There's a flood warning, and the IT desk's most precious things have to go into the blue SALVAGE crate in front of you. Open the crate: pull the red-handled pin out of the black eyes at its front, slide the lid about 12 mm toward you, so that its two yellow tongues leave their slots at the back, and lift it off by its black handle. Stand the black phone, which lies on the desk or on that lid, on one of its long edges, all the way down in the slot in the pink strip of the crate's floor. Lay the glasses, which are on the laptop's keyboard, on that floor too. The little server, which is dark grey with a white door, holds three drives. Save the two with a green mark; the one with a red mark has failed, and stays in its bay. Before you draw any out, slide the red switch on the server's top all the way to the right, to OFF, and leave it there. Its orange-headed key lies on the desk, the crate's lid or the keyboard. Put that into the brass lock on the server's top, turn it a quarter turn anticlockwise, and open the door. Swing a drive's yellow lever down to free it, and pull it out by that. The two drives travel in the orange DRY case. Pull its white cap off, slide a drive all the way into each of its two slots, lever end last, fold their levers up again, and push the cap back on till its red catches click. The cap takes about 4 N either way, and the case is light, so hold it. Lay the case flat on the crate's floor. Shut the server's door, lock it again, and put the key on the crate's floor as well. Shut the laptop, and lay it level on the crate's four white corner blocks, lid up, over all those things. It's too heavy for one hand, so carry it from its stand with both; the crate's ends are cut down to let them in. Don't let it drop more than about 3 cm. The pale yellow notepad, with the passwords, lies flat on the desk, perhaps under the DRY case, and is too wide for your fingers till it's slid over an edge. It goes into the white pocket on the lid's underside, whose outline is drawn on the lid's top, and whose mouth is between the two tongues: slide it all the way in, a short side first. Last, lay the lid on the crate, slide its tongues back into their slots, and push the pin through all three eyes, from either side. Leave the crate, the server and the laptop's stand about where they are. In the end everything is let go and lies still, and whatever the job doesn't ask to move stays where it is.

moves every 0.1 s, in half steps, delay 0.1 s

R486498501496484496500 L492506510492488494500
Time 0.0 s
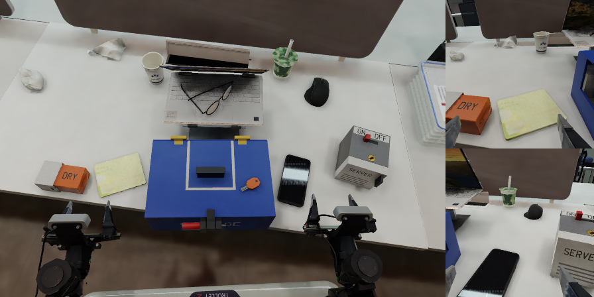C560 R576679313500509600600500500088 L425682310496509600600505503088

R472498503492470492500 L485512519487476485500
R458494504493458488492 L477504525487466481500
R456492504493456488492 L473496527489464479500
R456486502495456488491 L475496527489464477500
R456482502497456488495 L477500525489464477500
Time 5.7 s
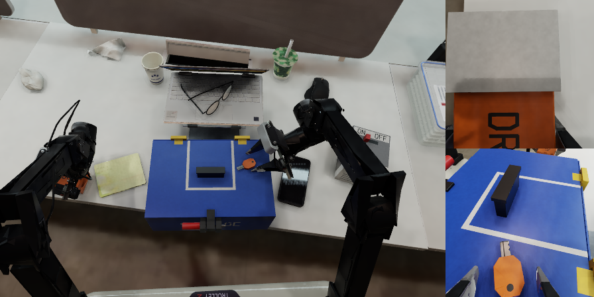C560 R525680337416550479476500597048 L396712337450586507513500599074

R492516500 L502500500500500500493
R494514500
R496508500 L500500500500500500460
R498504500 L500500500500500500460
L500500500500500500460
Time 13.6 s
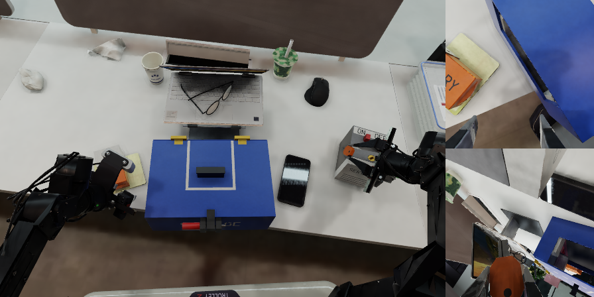C560 R591674342447559561460546421028 L447679315531584544585497447056

R540510506469532513490 L543484470502546498492
R540510506467532513490 L545486468502546498495
R540510506467532513490 L547486468502546498492
R540512504467532511490 L547488468502546496494
R540512504467530511490 L549490468502546496492
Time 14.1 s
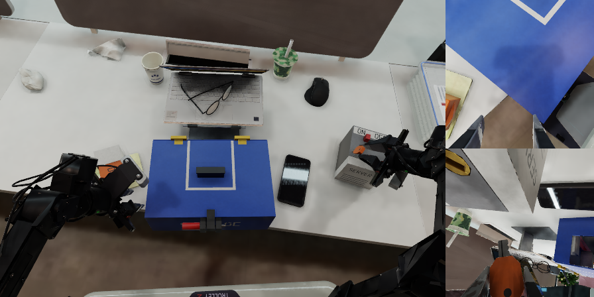C560 R599675343453568557438521424028 L456676309545583533562498421043

R542512504467530511490 L552492466502548496495
R542514502465532510490 L556492464502548496494
R542514500465532510490 L558492463500546494500
R540514500466530506490 L558494463500544494500
R536514500470526505490 L554496464500538494500
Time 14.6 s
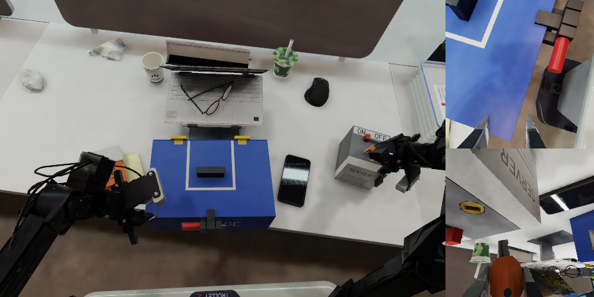C560 R607676344458577549422496438028 L468674302555581518530500405034

R528512499474520503490 L543496470500530494500
R524510499480516501490 L535496476498524494500
R522510499484512499490 L531498481498520496500
R520510499486510497490 L529500481496516496500
R518510499488510497490 L523500483496512496500
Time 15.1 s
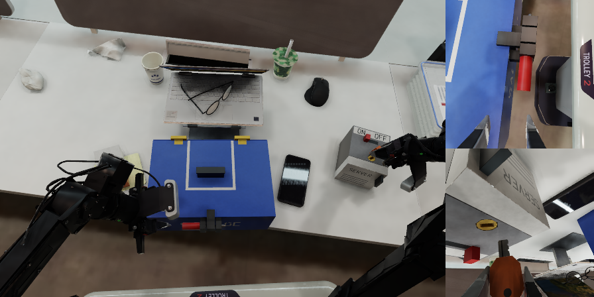C560 R612678344461582541415485450028 L476674297559580507511501401034

R514508499490508498490 L521498487496512496500
R514506501490508498490 L521498489498512496500
R516506501490508498490 L521498487498510496500
R516508501490508498490 L521496487498510494500
R512508499492504496490 L516498491496508496500
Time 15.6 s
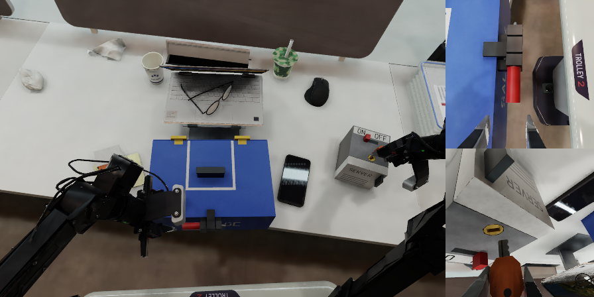C560 R613678345462585538413481455028 L479674295560580503503501400034

R510508498494502496490 L510498492496506496500
R508506500 L508498494
R508506500 L506496494
R508504500 L506496494
R508504500 L506496494
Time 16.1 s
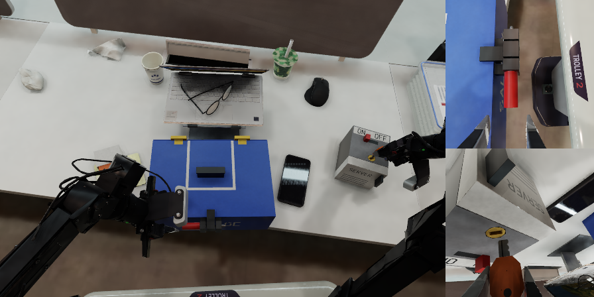C560 R614679344463586536412480457027 L480674295561579501501501400034

R506504500 L504498496
R504502500
hold
hold
hold
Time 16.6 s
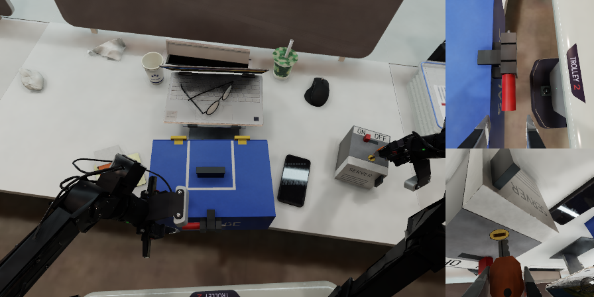C560 R615679344464586535412481457027 L481674294562579500500500400034

hold
R500506504502502498490 L514518501
R502510508504504496490 L528536501
R502508506504504496490 L524530505
R502498504 L520526509
R498496502 L520528509
R498496500 L520532509
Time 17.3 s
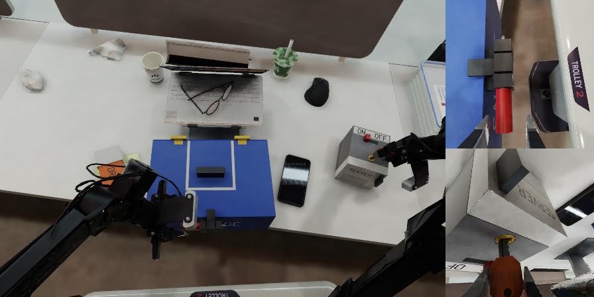C560 R616681345466586537410483459027 L486679294562578498498499400034

R498496500 L514522509
R498504498 L506512508
R498510500 L500506506
R500514500 L496504506
R500516500 L496504506502498502489
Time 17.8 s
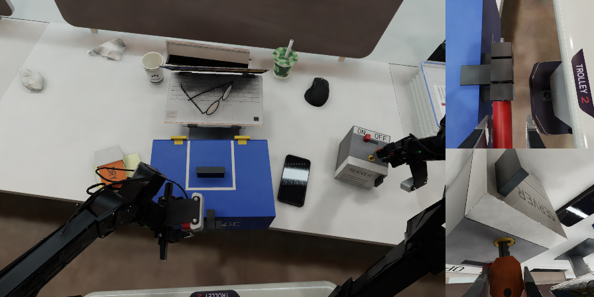C560 R615682345466586538410483459027 L489683294563578498499499400034

R502516500 L496504506502498502489
R502514500 L496504506502498502494
R502510500 L498504504
R502506500 L500502502500498500489
R500506500 L500502502500498500489
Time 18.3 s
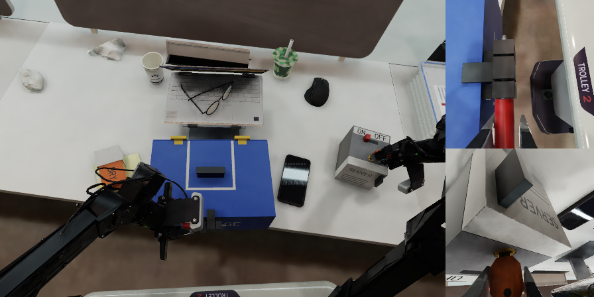C560 R615685345466586538410483459027 L488683294562579499499500400022

R502506500 L500500500500500500494
R502506500
R502506500
R502504500
R502504500 L500500498500500500484
R500504500 L500500498500500500484
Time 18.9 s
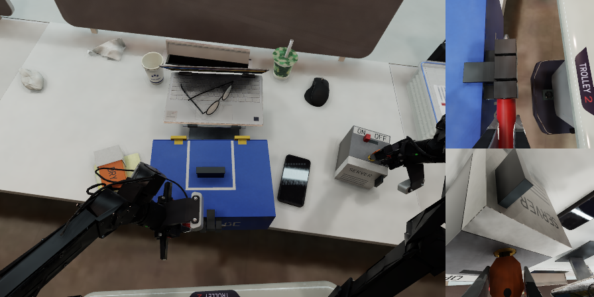C560 R615685345466586538410483459027 L488683295562579500500500400015

R502504500 L500500498500500500485
R502504500
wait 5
R502502500498500500514 L470500501
R502502500498500500512 L440502499
R500502498500500498510 L450502498
R494488500 L450500498
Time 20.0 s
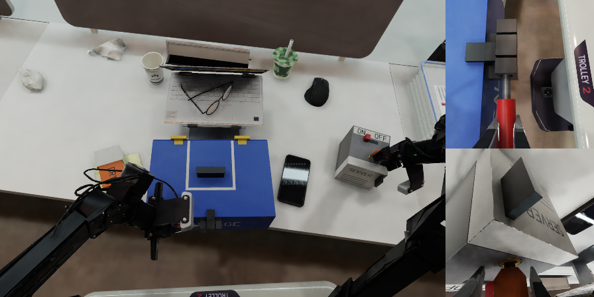C560 R616687345467587536410483460038 L482683295562579500501499400015

R494486502 L438500501
R494488502 L450500498
R496460502502496500500 L450500498
R498434500500494498500 L440498499
R498452498 L454498498
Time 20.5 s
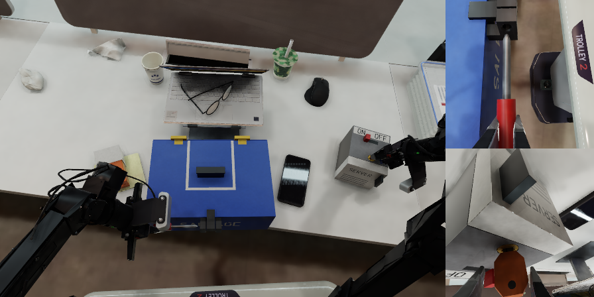C560 R616681346468587538410485458038 L469684295562579500502499400015

R496488494496488496500 L477482521500498498490
R502502496494480490500 L486468549500490498490
R506496498497476484500 L483462569500484498490
R506498496497476484500 L481466569498482498490
R506500496497476484500 L479470569498480498490
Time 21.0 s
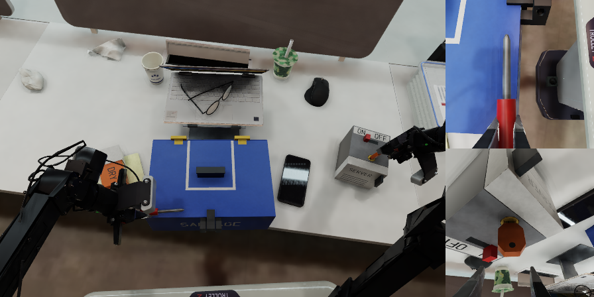C560 R616675346469589534415491448038 L463679304561579505508500400015

R506502498495476484500 L479472569498478498490
R506500498495474482500 L477476571498478498490
R504502496497474482500 L477480575498478498490
R506502494497476482500 L475484575500478500490
R506502496497476482500 L474490577502476500490
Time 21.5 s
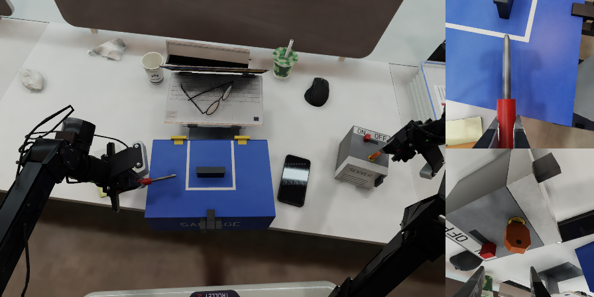C560 R617674346475593528427501432038 L458674321560579514524498403015

R506500496495476482500 L472496579502476500490
R504502494495476482500 L472498581502476500490
R504502492495476482496 L470506581504476500490
R504502494497476480500 L470512581506476500490
R504502494497476480500 L470516581506476502490
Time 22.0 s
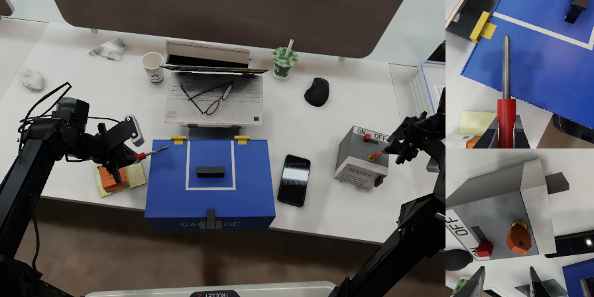C560 R617673346482596523441508420036 L452674338557579524541498409015

R504500494497476480500 L470520581506476500490
R504498492497476480500 L472526579506476500490
R504498492497476478500 L470530577506476500490
R502498492497476478500 L470530577506474500490
R502500494499476478500 L468530577506474500490
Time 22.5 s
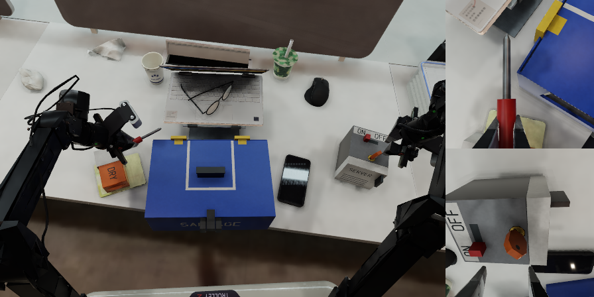C560 R617673344492598518459513410035 L447682354551578535556500417015

R504500494499476478500 L469530575506476500490
R506500494499476478500 L469532575506476500490
R504500496497476478500 L469534575506474500490
R504500496497478478500 L469534575504474500490
R504502496497478478495 L469534575504474500490
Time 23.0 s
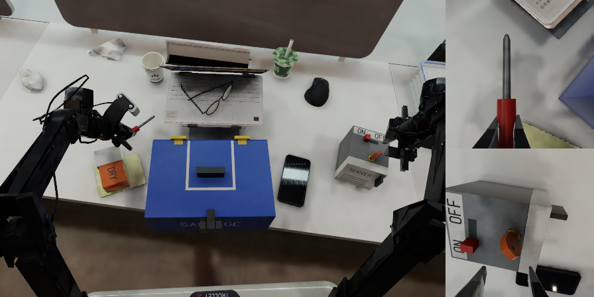C560 R616673343502599516479516404035 L441692369544578544570500429015

R506502496497478478495 L469534573504474500490
R508502498497476478500 L469536571504474500490
R508502500497476478500 L469538569502474500490
R508502502495476478500 L467542569502476500490
R508502502495476478500 L469540563502478500490
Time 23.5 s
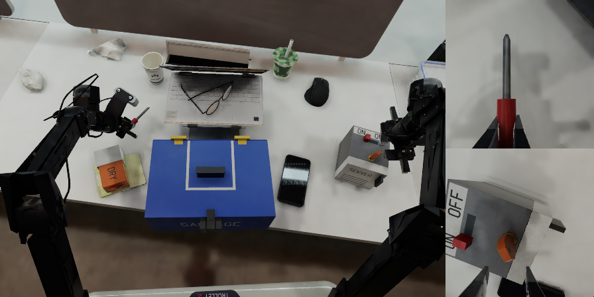C560 R615674342513598515499515401030 L436703383536579550582499443015

R508504504495472476500 L476548543504484502490
R510506506493468474500 L485556527506490502490
R512508511493464472500 L489536518506494502490
R513510513491464472500 L491512514504496502490
R515514515493466474500 L491494512
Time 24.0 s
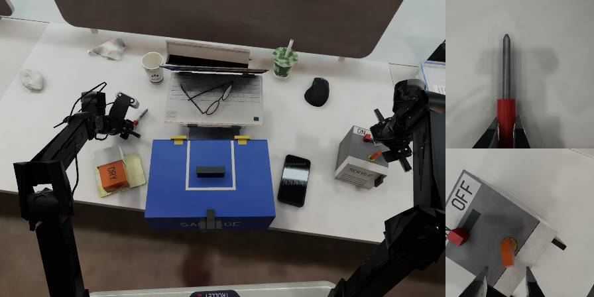C560 R615676344524596514525508404030 L434715389532579552586498449015

R513522517493468474500 L494494510
R511538513495480482500 L494494508504498502514
R512548509498490490500 L494494508504498502508
R512530505500498494500 L494496508504500500515
R510508506502500494500 L496496504502500500507
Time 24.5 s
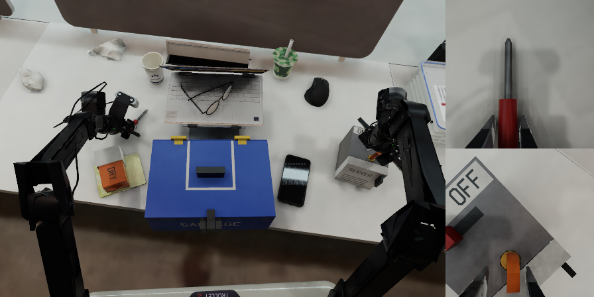C560 R615684345531594514543500410030 L433715389531579553587499450025

R510496504504502494500 L496498502502500500505
R510498502
R508498500
R508498500
R506498500500500496487
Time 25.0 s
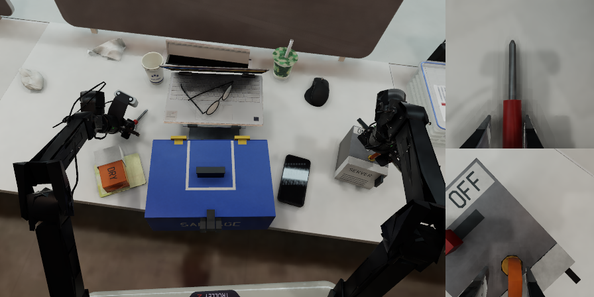C560 R615685346532593516543500410030 L433714390531578554587500450031

R504498500500500498487
R502498500500500500493
hold
hold
hold
R500500500500500500490
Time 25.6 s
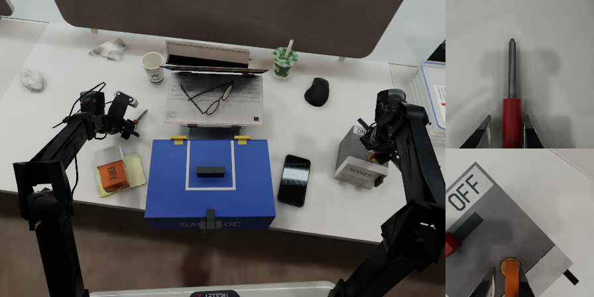C560 R616685346533593516543500410018 L433715390531579554587500450031

R500500500500500500490
R500500500500500500495
hold
hold
hold
R498500502500500500492 L498470492498498500500
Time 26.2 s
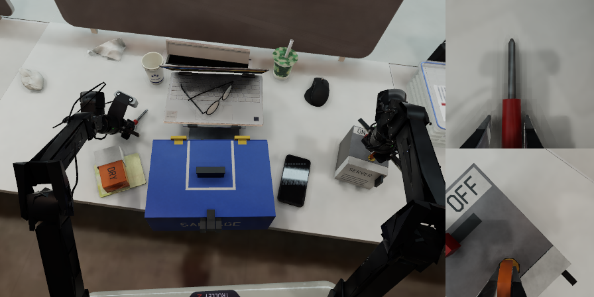C560 R616685346534593515543499410009 L433715390531579554587500450031

R498500502500500500492 L497442482
R500500500500500500493 L495422478498496498500
L495446486
R500500502500486500493 L513462479490488494500
R500502502500472500493 L532462467480478489500
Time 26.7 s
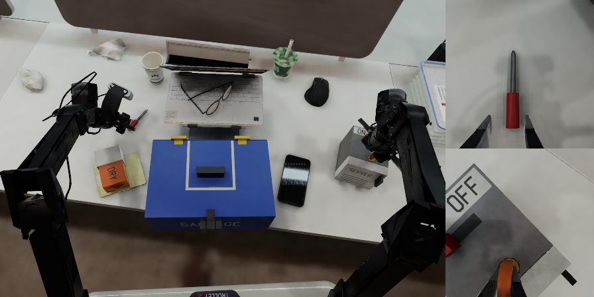C560 R616685346534593515544499410008 L432703387531578554588498452031

R498500502502472502493 L533460471484478491500
R498500502500468500493 L535458472484474489500
R498500504500462500493 L534462463479468487500
R498500502500472500493 L521474473482476491500
R498500502500470500493 L527470471482476491500
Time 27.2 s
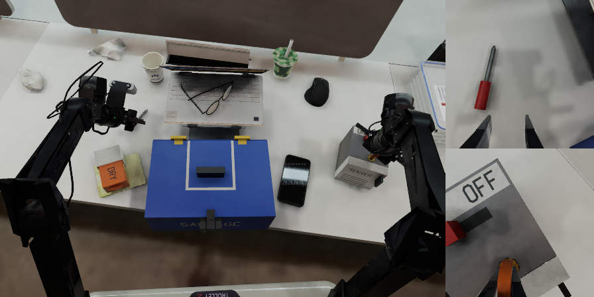C560 R616685346529593523563500422008 L441693380529582549594485469031

R500500502500464498493 L532470465478470489500
R498500502500456500493 L540460454477464487505
R498500502500454500493 L546456452477464485505
R498502502500454500493 L540462450477462487500
R496502502500454498493 L537466446475462487500
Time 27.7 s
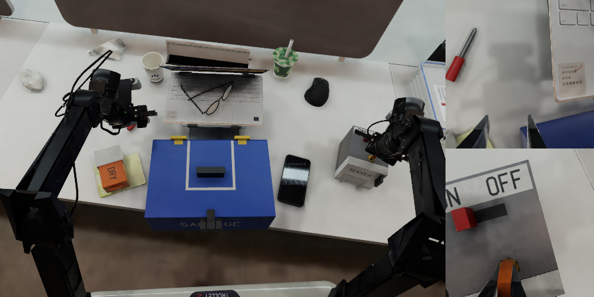C560 R616685346520593530582500443008 L451684372528586543596472493036

R496502502500452498493 L537466442475462487500
R496500502500452500493 L537466442475460487500
R496500502500452500493 L535470440474460489500
R496502502500454500493 L535472438476460491500
R496502502500454500493 L535476438476460491505
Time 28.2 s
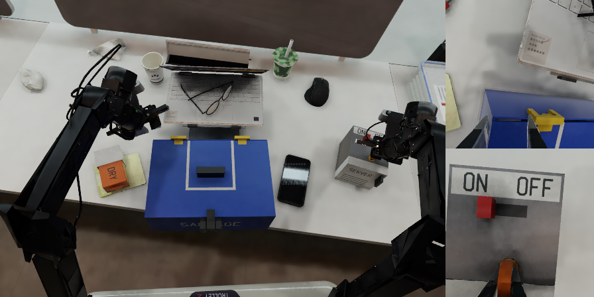C560 R616685346509593535597500475008 L461675359527590535590464525036

R496502502500454500493 L535478440476460491505
R496502502500452500493 L533482443476460491500
R496502502500452500493 L533486443474460491500
R498502500500452500493 L532488447474460493500
R498502502500454500493 L534492450474458493500
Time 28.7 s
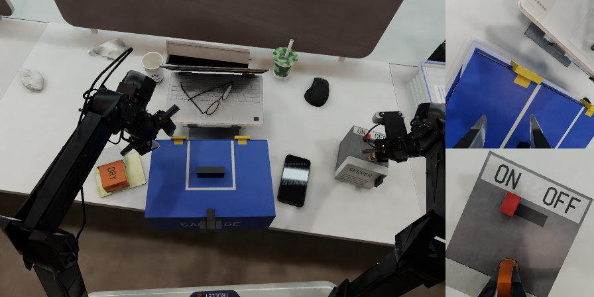C560 R615685346495593536599501510008 L471669346526593527575463555040

R498502500500454500493 L534496455476458495500
R498502500502454500493 L534500459476460495500
R498500500502454500493 L536502464476460495500
R498500500502454500493 L536510468472460495500
R498502500500470498493 L537512470472460495500
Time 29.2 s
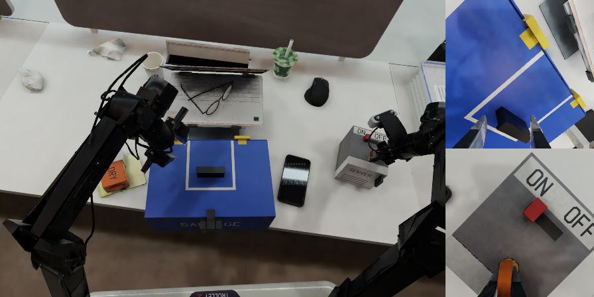C560 R615685346483593532590502543008 L481667337527594519552469580040

R498502502502486500493 L539514472472460495500
R500502502 L541514474472460497500
L541518478472460497500
L537520480474464497500
L531518483476468497500
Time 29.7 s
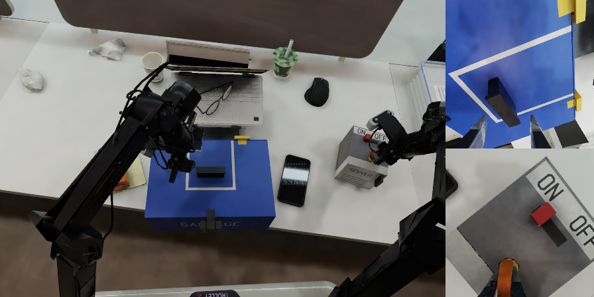C560 R615685346481593531586501551008 L492668332528595510525483595040

L525516487480474499500
L512514491486484501500
L508516490488488503500
L508514492488488501500
L512516491488488501500
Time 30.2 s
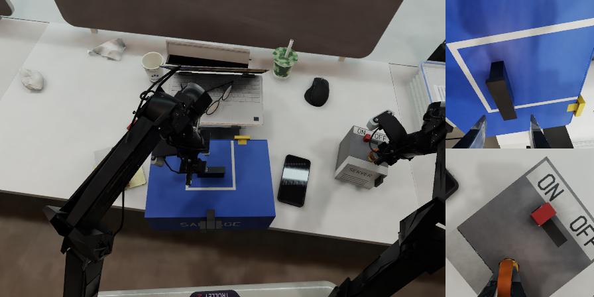C560 R615685346480593531586501552008 L497669330530595505509492599040

L512516491488488501500
L512516493488488501500
L510516492488488501500
L504514492492492504500
L500510494494496504500
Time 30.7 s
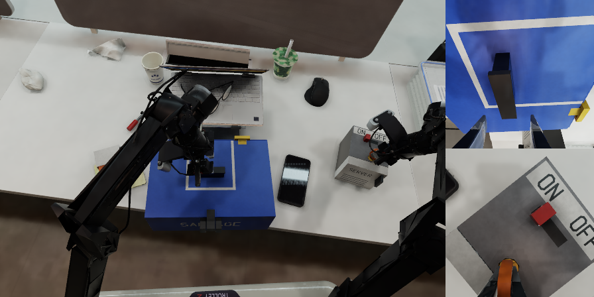C560 R615685346480593531586501552008 L500671330532595502501498600040

L498510496496498504500
L496510496
L496510496496498504500
L496508496
L496508496
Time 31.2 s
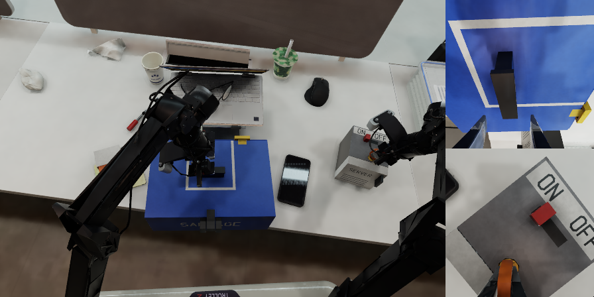C560 R615685346480593531586502552008 L501671329532595501500499600040

L498506498
L498504500
hold
hold
hold
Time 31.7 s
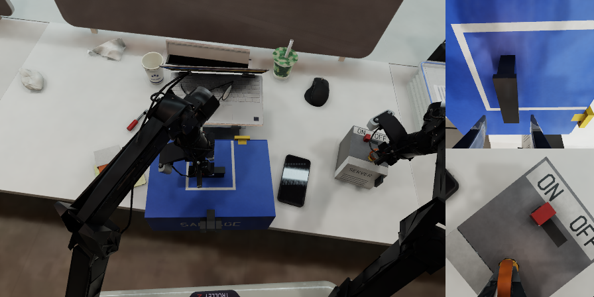C560 R615685346480593531586502552008 L500672329531595500499500600040

R500500500500500498514 L500520500502500506500
R500500500500500498508 L500538500501500512500
R502500498498500500514 L502546502501500514500
R497502486494500502507 L502546506503500514500
R495502486494500502505 L500532506502500510500
R494500490 L502514504
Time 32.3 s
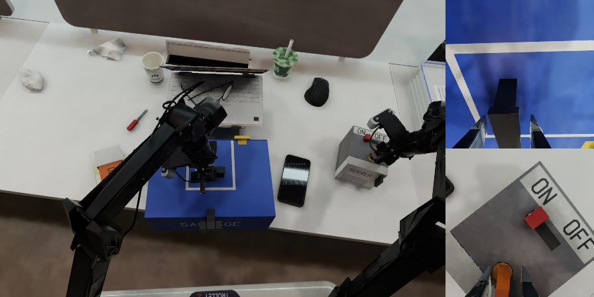C560 R616685348480593532586500552023 L500681328521598500500500600040

R496468494498502502500 L500500504502498500489
R498438498500504500500 L500500504502498500489
R494442510504518502495 L500498502502500500479
R489470516504532506495 L500498502502500498484
R489488524506540506492 L502498500500500498476
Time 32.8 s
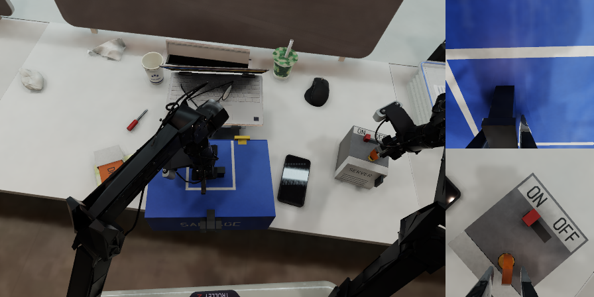C560 R615677348482592534589500546021 L500682329520598500499500600020

R495490530512542503494 L502496500500500498484
R496494534514542501492 L500496500500500500485
R498496536516542501495 L500496500500500500485
R498500536516542501500 L502498500500500498485
R500502536518542499500
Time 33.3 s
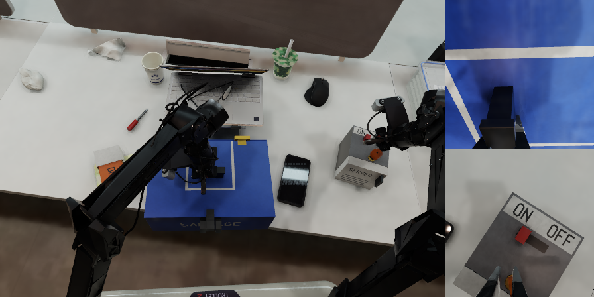C560 R613677353492589544598500518010 L500682329519598500499500600015

R502502536518540499500
R502500536518540499500
R505496524514528499500
R503496522512526501490
R503498522512526501490
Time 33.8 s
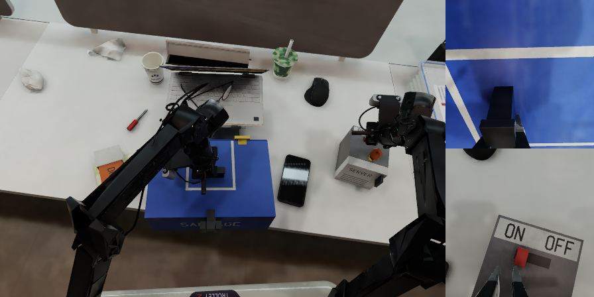C560 R611679359505585553600499492006 L500682329520598500499500600015

R505500520512528499500
R501498520512526499500
R503494522512526499500
R503496522512526499500
R503498516510520498500
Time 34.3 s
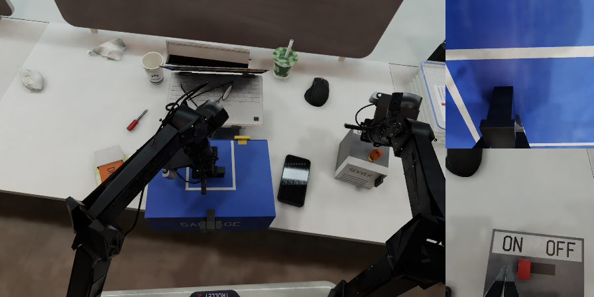C560 R611680362516582556596500473000 L500682329520598501499500600015

R506498510508512498500
R506494506506506498500
R506492506
R504492506
R504492506
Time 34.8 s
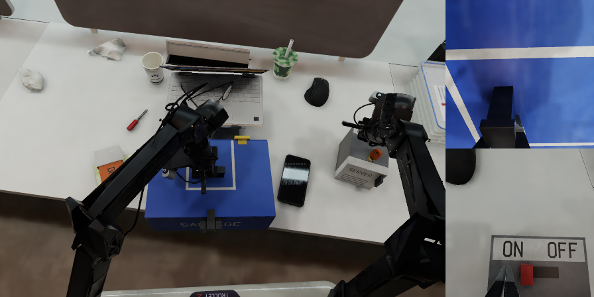C560 R611681364519580556595500467000 L500682329520598501499500600015

R504492504
R502496502
hold
hold
hold
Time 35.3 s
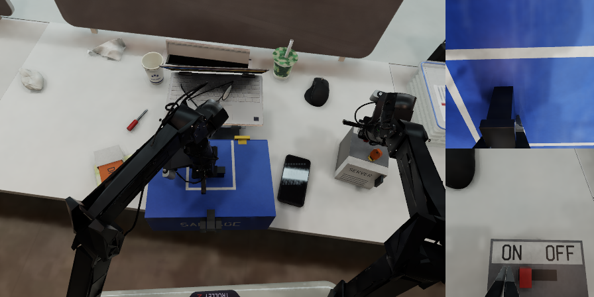C560 R612680364520579557594500467000 L500682329520598501499500600015

hold
R500522498 L500500492
R502544498500500502500 L501500486
R512540495 L501500482
R522522493 L503502482
R530510491 L502502490
R531508489 L500500498
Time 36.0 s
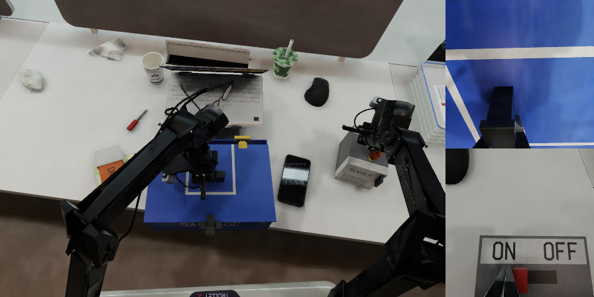C560 R614685363520579558594501466000 L500682326521598500500500600015

R535508486 L500480502
R535508486 L498458500
R523508489 L498446500500500494490
R510508492 L496450496498500490490
R504508496 L468470495498496494490
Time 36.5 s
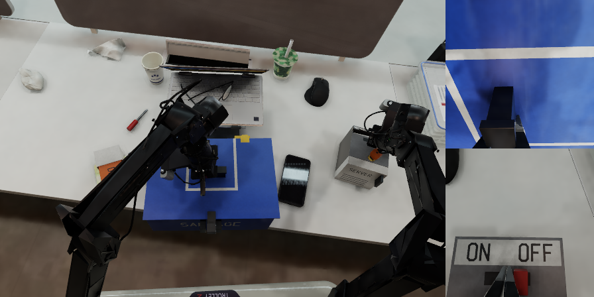C560 R619685361519579559594502467000 L501673325525597501499499600015

R504508496 L436486491500494502490
R504508496 L420492490502492504490
R504508496 L446494500504494502490
R504508496 L450498504506498502490
R502508496 L440500501504500504490
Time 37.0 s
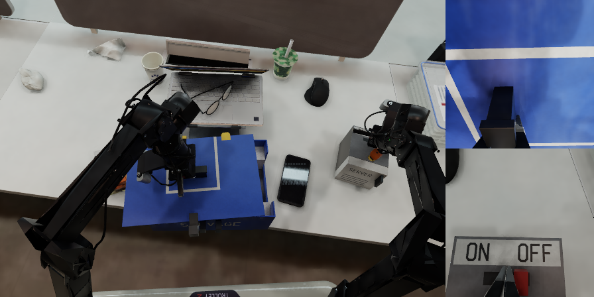C560 R620685361519579559594502467000 L488669322526597501494501600015

R500508496 L422496498
R500506498 L444498501
R496486500 L446504498502502504490
R488468501 L438506493502506504490
R484450505 L418504496504504506490
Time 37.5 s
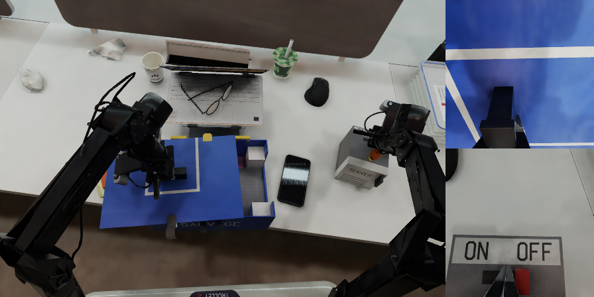C560 R620685361519580557594501467000 L475669321526597502494500600015

R484458507 L442502499504504506490
R460470494498498504518 L444508497502508506490
R441476479492498506518 L436512495500510504490
R425470475490496508513 L418512494502510506490
R449474484496498506500 L444508495502508506490
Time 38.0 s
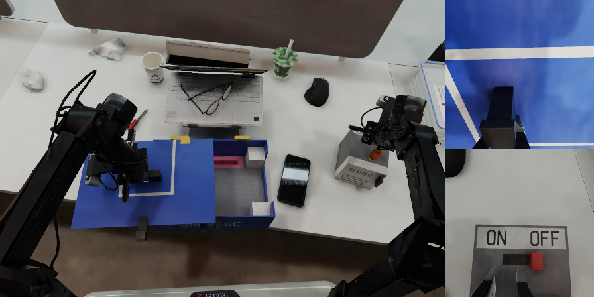C560 R613680359519583553594500467017 L459669320525597502497498600015

R451490478494498506520 L448510494500512506490
R439500471494498506520 L436514493500514504490
R426504463490498506511 L418518492500514506490
R443500475494498506500 L442514493500512506490
R449506474496500504519 L446516494500516506490
